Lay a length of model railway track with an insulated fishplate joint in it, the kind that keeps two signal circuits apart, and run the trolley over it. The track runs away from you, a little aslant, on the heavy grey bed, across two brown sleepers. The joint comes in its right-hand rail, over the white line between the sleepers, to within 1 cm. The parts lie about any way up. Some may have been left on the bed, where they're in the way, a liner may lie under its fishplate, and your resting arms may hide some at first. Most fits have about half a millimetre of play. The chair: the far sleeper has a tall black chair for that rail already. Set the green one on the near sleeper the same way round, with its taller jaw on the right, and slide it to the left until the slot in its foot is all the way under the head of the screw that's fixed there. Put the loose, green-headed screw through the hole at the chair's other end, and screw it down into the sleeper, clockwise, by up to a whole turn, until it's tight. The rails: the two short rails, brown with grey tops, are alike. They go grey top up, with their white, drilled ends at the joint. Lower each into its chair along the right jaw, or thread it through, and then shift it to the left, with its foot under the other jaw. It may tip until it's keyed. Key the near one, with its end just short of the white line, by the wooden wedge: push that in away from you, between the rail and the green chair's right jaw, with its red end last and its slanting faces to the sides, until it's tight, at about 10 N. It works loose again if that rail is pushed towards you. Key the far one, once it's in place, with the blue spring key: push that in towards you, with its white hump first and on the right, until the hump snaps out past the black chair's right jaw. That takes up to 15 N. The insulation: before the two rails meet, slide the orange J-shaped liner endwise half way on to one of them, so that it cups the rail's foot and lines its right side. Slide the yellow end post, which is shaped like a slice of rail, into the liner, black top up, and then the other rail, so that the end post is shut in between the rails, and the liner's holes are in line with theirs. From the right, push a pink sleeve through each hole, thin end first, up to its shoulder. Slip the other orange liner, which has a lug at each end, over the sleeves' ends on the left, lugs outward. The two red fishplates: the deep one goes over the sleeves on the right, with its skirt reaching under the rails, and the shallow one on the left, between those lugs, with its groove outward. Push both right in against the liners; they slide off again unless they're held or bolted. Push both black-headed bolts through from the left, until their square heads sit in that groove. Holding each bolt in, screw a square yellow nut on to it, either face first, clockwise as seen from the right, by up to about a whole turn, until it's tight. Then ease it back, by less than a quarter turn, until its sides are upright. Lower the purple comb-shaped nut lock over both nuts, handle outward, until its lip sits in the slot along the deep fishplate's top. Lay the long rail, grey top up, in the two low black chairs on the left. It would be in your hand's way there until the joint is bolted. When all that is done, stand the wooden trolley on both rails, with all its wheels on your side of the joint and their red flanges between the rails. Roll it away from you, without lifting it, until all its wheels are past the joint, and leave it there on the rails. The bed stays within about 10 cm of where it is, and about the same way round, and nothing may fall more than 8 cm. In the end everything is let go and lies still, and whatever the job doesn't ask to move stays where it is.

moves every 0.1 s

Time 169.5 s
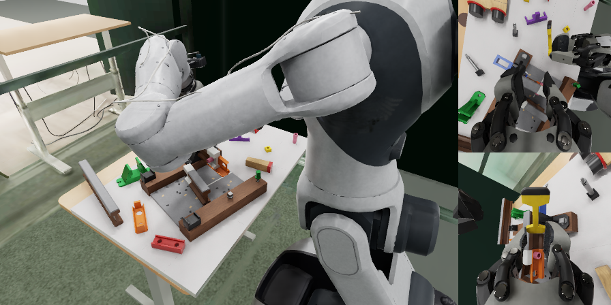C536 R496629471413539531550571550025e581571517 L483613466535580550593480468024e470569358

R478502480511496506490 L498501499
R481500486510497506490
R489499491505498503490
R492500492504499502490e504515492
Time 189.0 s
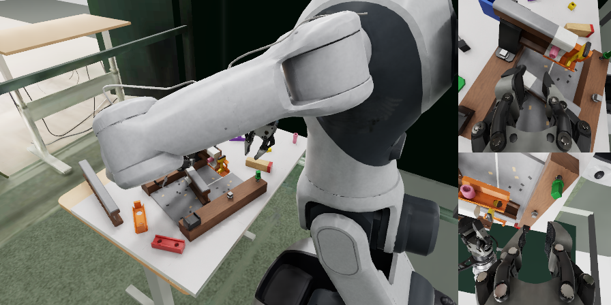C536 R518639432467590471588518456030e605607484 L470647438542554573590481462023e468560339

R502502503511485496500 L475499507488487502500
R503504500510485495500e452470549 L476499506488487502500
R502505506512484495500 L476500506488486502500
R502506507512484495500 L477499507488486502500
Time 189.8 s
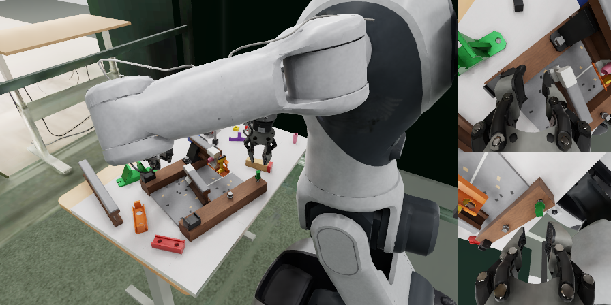C536 R523645432495599489600506504030e572586503 L449650441510582556597480511023e466554344

R502505500510484495500 L475498509489487503500
R502505500510485495500e460470494 L476498509488487502500
R498502500506490498500 L474498510488486502500
R496499501503497501500 L475498510489487502500e500505527
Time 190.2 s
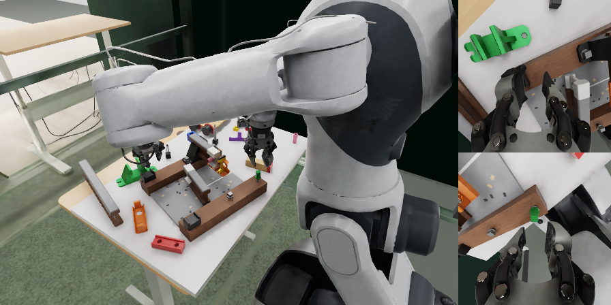C536 R524647432502600499598498520030e561577502 L439650443498592540593487534023e465553353

R498499499e488482502 L485498507494493501500e501505515
Re486477503 L488499507495493501500
R497498502 L485501504492491501500
R498498501 L485499508493492501500
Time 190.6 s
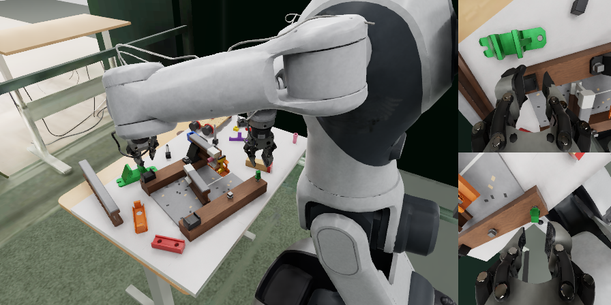C536 R524647432501600500598499520030e557572503 L433651445492595529588493546023e465555361

Re490482501 L490498506497495501500
R499499499e487476501 L492498505498496501500
R497498502 L491498503496496501500
R498498500 L491498505496496501500
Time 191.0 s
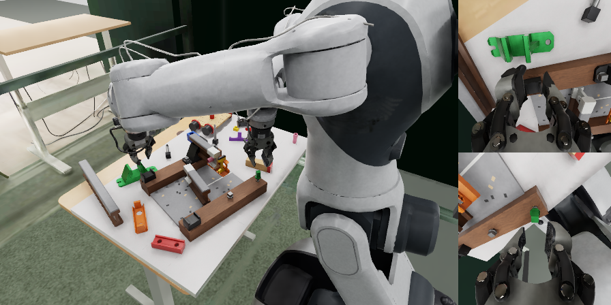C536 R524647432501600500598499520030e554566503 L430651446490597523585497552023e466555367

R499499499e491482499 L491498504497496501500
Re489478498 L492499503497496501500
R497498502 L492499503497496501500
R498498500 L493499503497497501500
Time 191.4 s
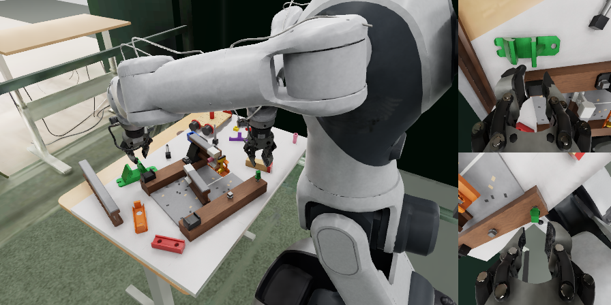C536 R524647432501600500598499520030e552561503 L427651447487598518582500557023e467556371

R499499499 L496499502
Re496491499 L498498502
Re496491499 L498498501
R498498500 L498498501
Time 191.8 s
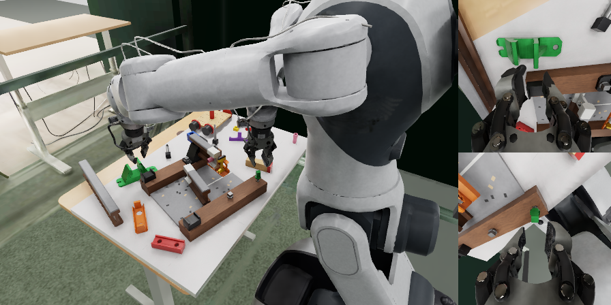C536 R524647432501600500598499520030e551559503 L426651447487598517582501558023e468556373

R499499499
hold
hold
R499499498
R499499498
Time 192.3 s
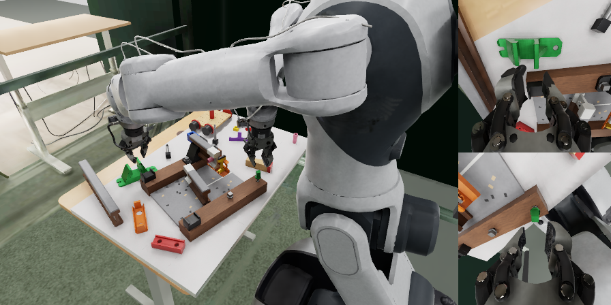C536 R524647432501600500598499520030e551559503 L426651447487598517582501558023e468555373

hold
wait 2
R500507500
R500513500
R501515500
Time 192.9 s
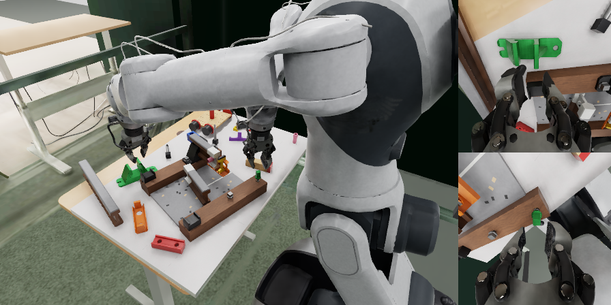C536 R524650432501600500598500520030e551560502 L426651447487598517582501558023e468555373

R501512499499499499500e498500497
R502507499e497496498
R500505501
R499506501
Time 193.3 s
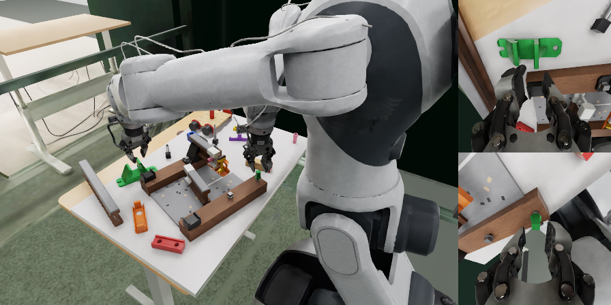C536 R524653432501600499598499521030e550560501 L426651447487598517582501558023e468555373

R500508500
R501508499
R501508499
R501506500
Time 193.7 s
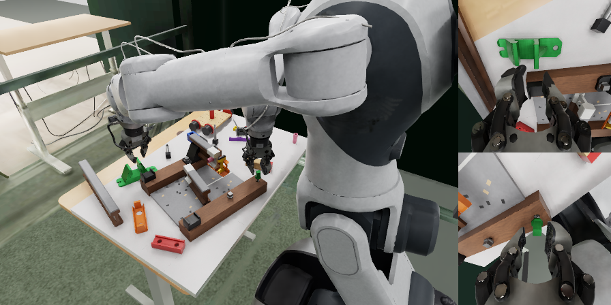C536 R524655432501600499598499520030e550561501 L426651447487598517582501558023e468555373

R502503499
R501501499
R501501499500500500470
R501501500500500500470
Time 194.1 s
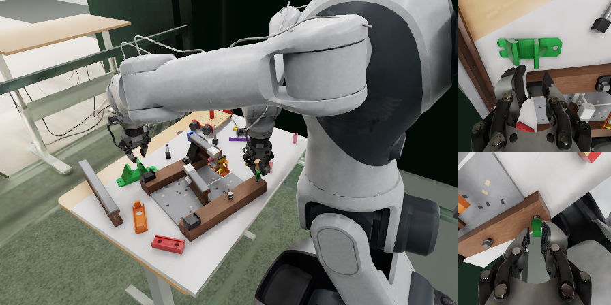C536 R524656432501600499598499520015e550562501 L426651447487598517582501558023e468555373

R501501500500500500483
R501501500500500500488
R501501500500500500488
R501501500500500500488
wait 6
R501498500
R501496500
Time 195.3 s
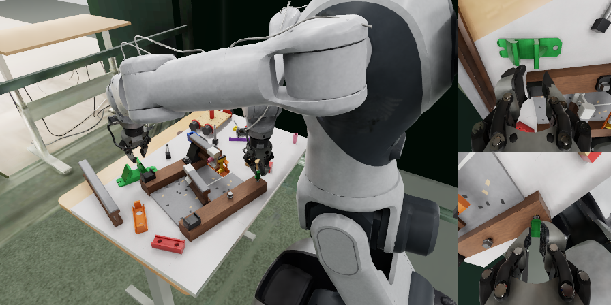C536 R524656432501600499598500520013e550562501 L426651447487598517582501558023e468555373

R501496500
R501498499
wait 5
R500496499
R500494499
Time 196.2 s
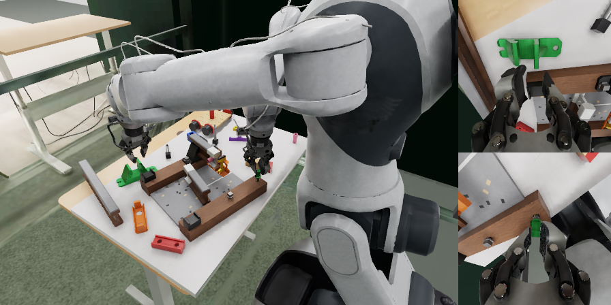C536 R524654432501600499598499520013e550561501 L426651447487598517582501558023e468555373

R501496499
hold
hold
hold
R500491500
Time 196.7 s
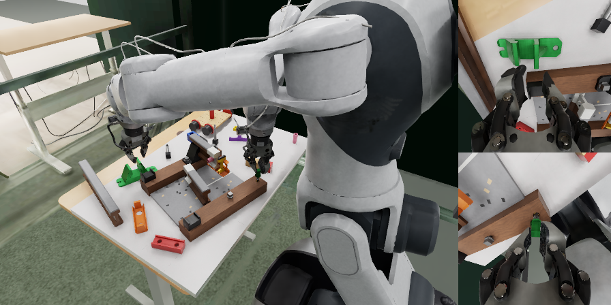C536 R524653432501600499598499520013e550560502 L426651447487598517582501558023e468555373

R500482500
R506476510499496502490
R511474522499493504490
R512479531499492506490
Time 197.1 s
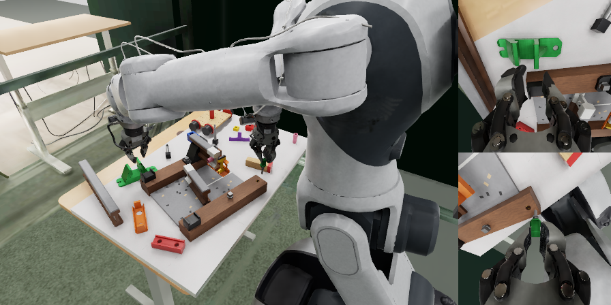C536 R528644436499600497596502528013e555554508 L426651447487598517582501558023e468555373

R513485533499492506490
R516489532500493505490e533480527
R510492523500495504490e523484518
R508496521500496503490
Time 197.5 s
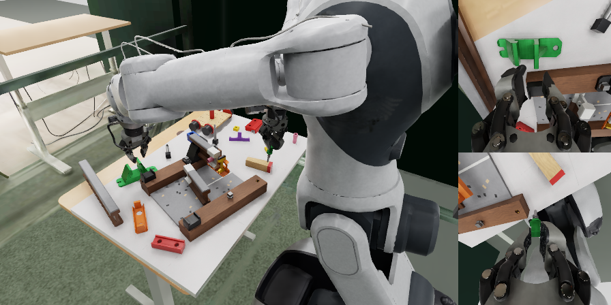C536 R534640446493600494592509539013e566548517 L426651447487598517582501558023e468555373

R507498520500496503490
R507499519500496503490
R505500516500497503490
R504500514501498502490
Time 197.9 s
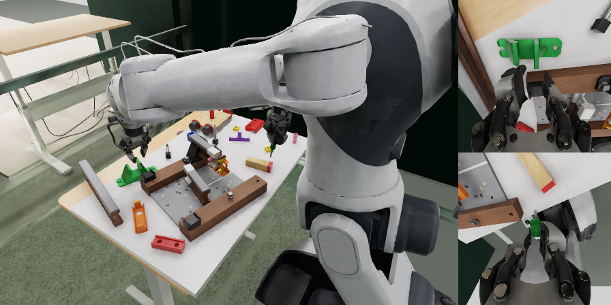C536 R538639451490599493589512544013e575546522 L426651447487598517582501558023e468555373

R503500511e509490504
R502500509500499502490e506488503
R501500510500498502490
R501500510501498502490
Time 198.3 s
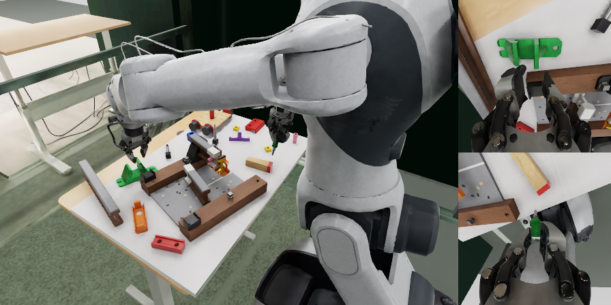C536 R540639454489599492587513547013e578543523 L426651447487598517582501558023e468555373

R501500510
R501500507
R498500505e500491500
R497500503e498492499
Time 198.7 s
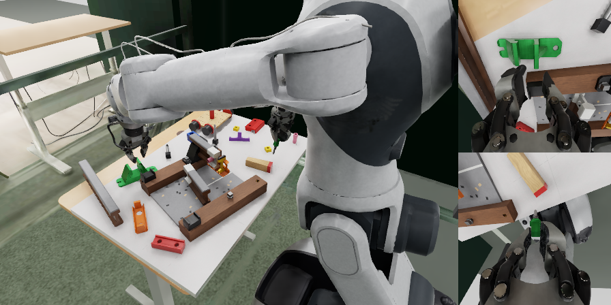C536 R541639455489599492587514547013e580542524 L426651447487598517582501558023e468555373

R497500504
R497500503
R497500502
R497500502
R497500502
R497500502
R497500502
R497500502
R498500501
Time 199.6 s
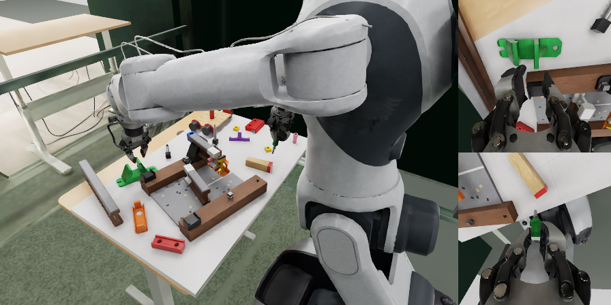C536 R540639456488599493587514548013e580542524 L426651447487598517582501558023e468556373

hold
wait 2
L501508502
L501514503
L503515502500500499500
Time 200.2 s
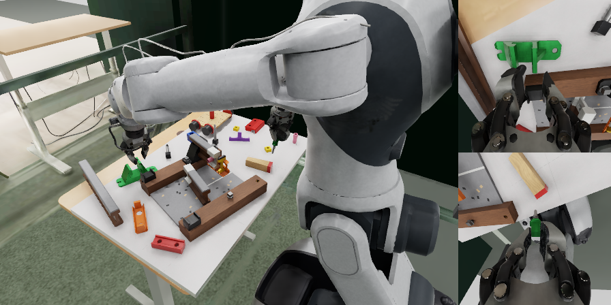C536 R540639456488599493587514548013e580542524 L426654448487598517582501558023e469557375

L501513501
L499511501
L500510501
L500506500
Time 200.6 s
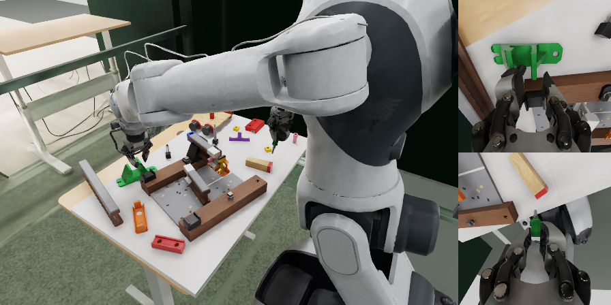C536 R540639456488599493587514548013e580542524 L426658449487598517582500558023e471560378

L501506499
L500507500
L500509500
L500507500
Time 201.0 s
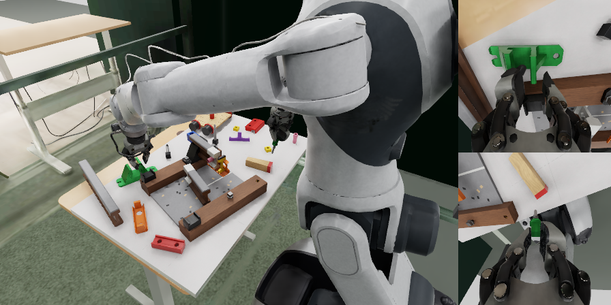C536 R540639456488599493587514548013e580542524 L426660449487598517582500558023e472561379

L500504499
hold
L500501499500500500478
L500501500500501500478
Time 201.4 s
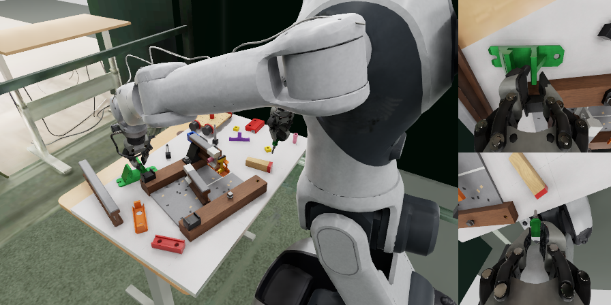C536 R540639456488599493587514548013e580542524 L426660449487598517582500558010e472561379

L500501500500501500489
L501502499500500500493
L501502499500500500493
L501501500500500500493
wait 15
L501489499
L501476499
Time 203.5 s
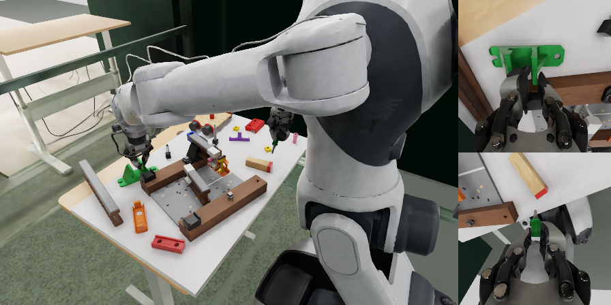C536 R540639456488599493587514548013e580542524 L427658448488598517582500557009e471561378

L497479502
L495489503
L499497501
L499498502
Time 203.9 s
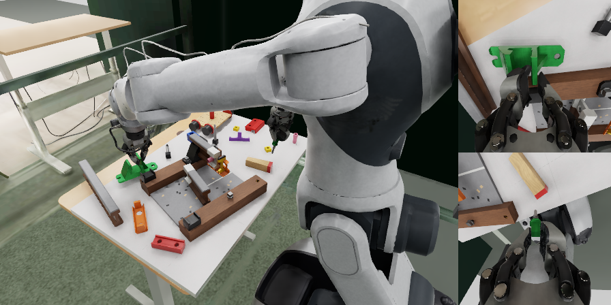C536 R540639456488599493587514548013e580542524 L426655449488598517582501557009e470558376

L498498501
L498497501
L499497501
L499498501
L498498501
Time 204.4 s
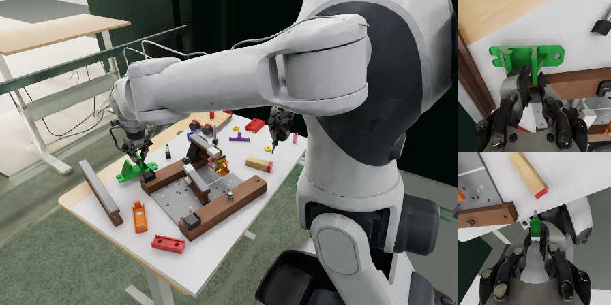C536 R540639456488599493587514548013e580542524 L426655449488598517582500557009e469557375

L498497501
L498497501
L498497501
L498497501
L509478498500502500493
L520459495500504500493
L524450495501506500492
L525450495501506500493
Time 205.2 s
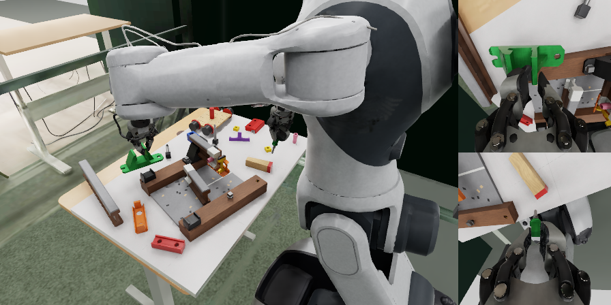C536 R540639456488599493587514548012e580542524 L435640446489598517585500553009e465549366

L529452494501506501493
L532455493501506501493e496484470
L533467492501506500492e498492475
L532478494502505500492
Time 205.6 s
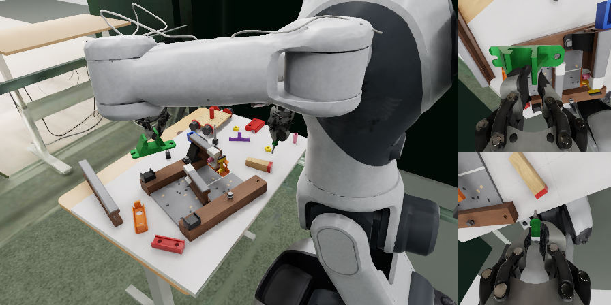C536 R540639456488599493587514548012e580542524 L448625442490598518589500546009e463542355

L531483492501504500493
L532487492500504500492
L533492492500504500493
L535496491501504500492
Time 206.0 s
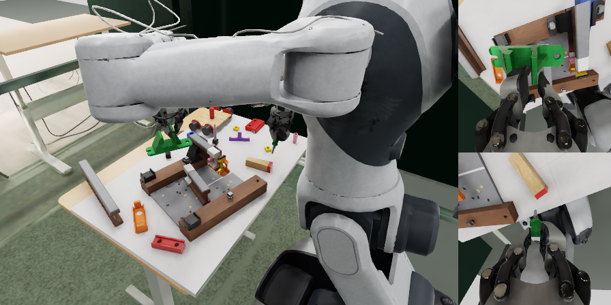C536 R540639456488599493587514548012e580542524 L461621438491598519591500542009e463540350

L520498494
L520499494500502500492
L527500492500502501492
L536500490500504500492e501509493
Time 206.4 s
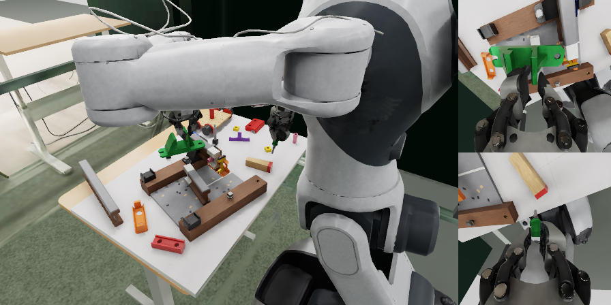C536 R540639456488599493587514548012e580542524 L472621435491598519592501539009e463540347

L521500494500503500493e501509495
L522500495500503499492
L528499493501503500492
L537500490500504500492
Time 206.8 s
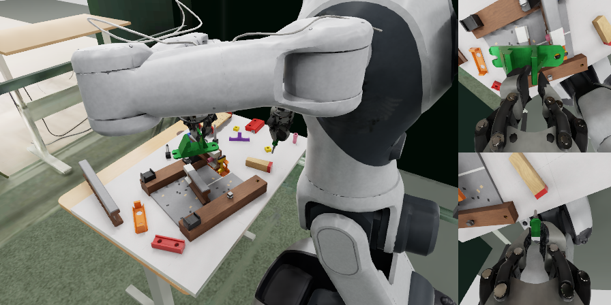C536 R540639456488599493587514548012e580542524 L482620432492598520593501536009e464543345

L522501493
L522503494500503500493
L528504492
L538505489500504499492
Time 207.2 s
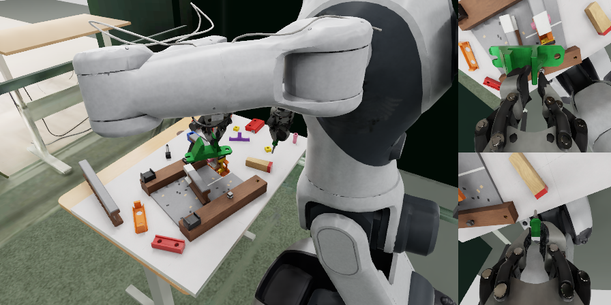C536 R540639456488599493587514548012e580542524 L493621429492598520594501533009e464544346

L523503494500504499492
L521508495500504500493e501513503
L526514493500504500492e502518506
L537517490499505498492
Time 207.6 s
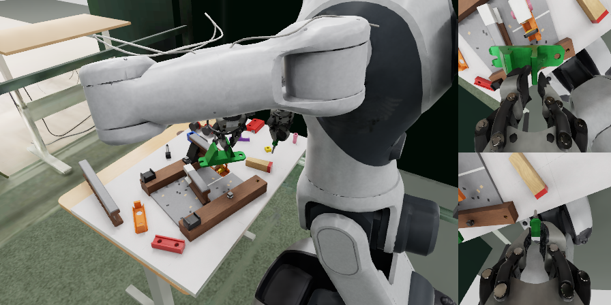C536 R540639456488599493587514548012e580542524 L503625426493598521596501528009e464548348

L531521491500505500493
L529525492500506500492
L526525491499505499492
L518516494499503499492e504518503
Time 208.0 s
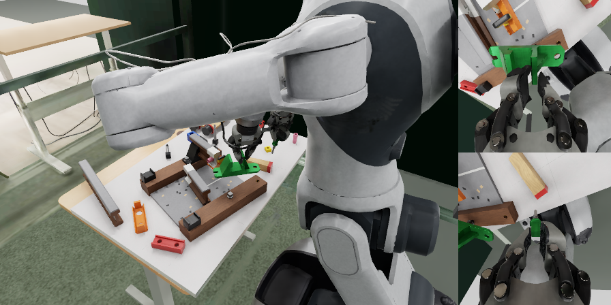C536 R540639456488599493587514548012e580542524 L513634423494598521598501522009e465554352

L514513496500502499492e505517501
L514513497501502499492
L513513496500503500492
L510511496
